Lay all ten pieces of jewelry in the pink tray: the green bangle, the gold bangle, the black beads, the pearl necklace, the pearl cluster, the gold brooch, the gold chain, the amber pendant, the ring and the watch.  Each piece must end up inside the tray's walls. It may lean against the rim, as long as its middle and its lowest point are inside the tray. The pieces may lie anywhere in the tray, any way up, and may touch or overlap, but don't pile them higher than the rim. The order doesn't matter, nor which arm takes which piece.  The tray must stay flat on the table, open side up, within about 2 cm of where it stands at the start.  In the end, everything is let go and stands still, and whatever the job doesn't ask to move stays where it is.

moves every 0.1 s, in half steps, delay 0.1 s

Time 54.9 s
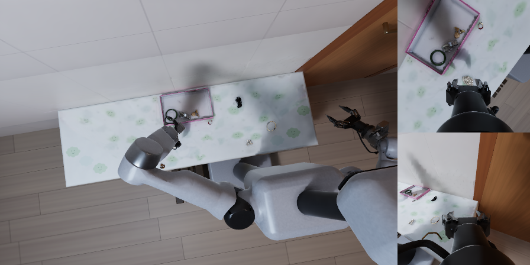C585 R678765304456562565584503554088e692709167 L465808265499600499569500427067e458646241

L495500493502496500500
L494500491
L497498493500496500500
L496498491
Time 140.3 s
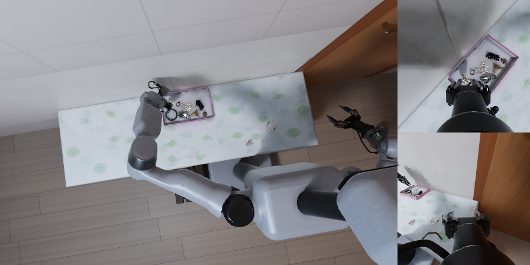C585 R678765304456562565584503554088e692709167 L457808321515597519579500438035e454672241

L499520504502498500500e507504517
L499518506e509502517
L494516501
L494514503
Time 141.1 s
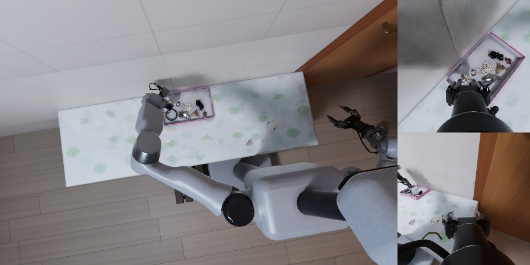C585 R678765304456562565584503554088e692709167 L458814322516597520580500440035e456675245

L499510504502498500500e509498515
L498510502e509496517
L494510501
L493508503
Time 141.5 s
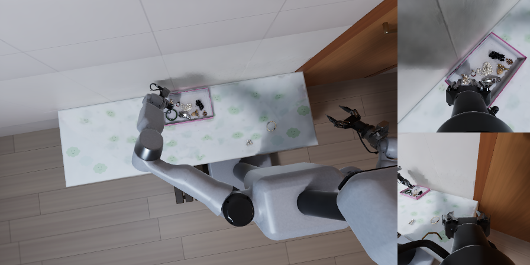C585 R678765304456562565584503554088e692709167 L458816323516596521580500440035e457676247

L496510503
L498512500502498500500
L498508502
L498506500500500500514e509496515
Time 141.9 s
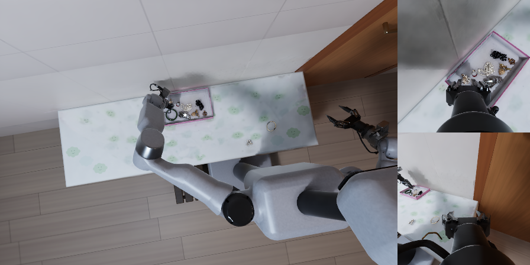C585 R678765304456562565584503554088e692709167 L458818323516596522580500441035e458677248

L496506503500500500512e509496517
L494504501500500502508
L494500501
hold
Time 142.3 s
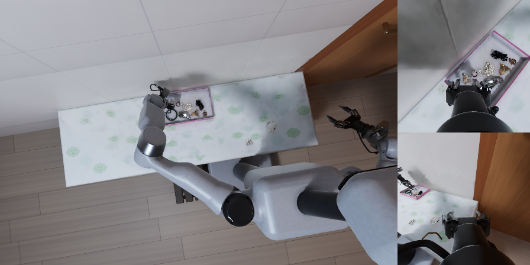C585 R678765304456562565584503554088e692709167 L458819323516596522581500441046e458676250

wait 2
L498488500500502500508
L500476500500502500508
L500468502500502500505
L502470500
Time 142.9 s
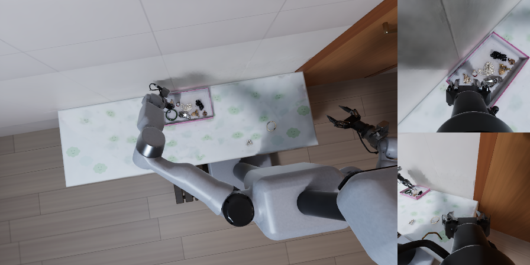C585 R678765304456562565584503554088e692709167 L458816323516596522580500440052e458675249

L502470500
L504482497
L513486493500504498500
L520488488500508498500
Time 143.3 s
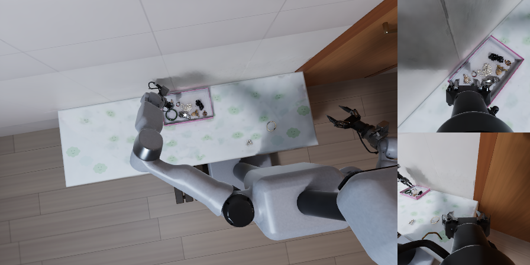C585 R678765304456562565584503554088e692709167 L458811323516596522580500440053e457671247

L524486487500508500500
L526484489502506500500
L526484489502506500500
L524486487500508498500
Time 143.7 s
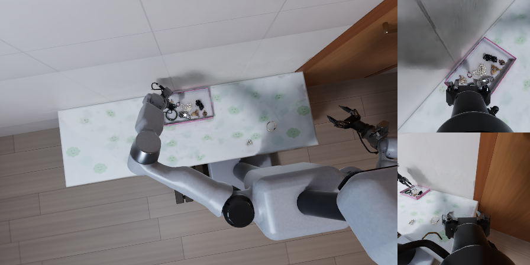C585 R678765304456562565584503554088e692709167 L462808321518596522577500436053e456668244

L526484487500508498500
L517490491
L518496490500504500500
L522500488500506500500
